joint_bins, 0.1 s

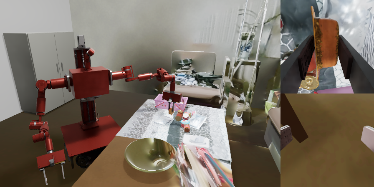R joints 113 -78 -86 -76 16 53 -8, 611 -405 -67, 74 0 -67, -1 -100 0, 94. L joints -23 24 25 -85 -100 87 43, 457 620 125, -1 -1 -100, -87 -50 1, 29. Torso joints 280. Base. Head 74 42. Camera 1667 -375 847, -82 46 -34, 49 87 0

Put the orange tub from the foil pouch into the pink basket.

128 128 128 128 128 128 128 255 127 128 128 129 128 129 128 0 128 128 128 128 128 128
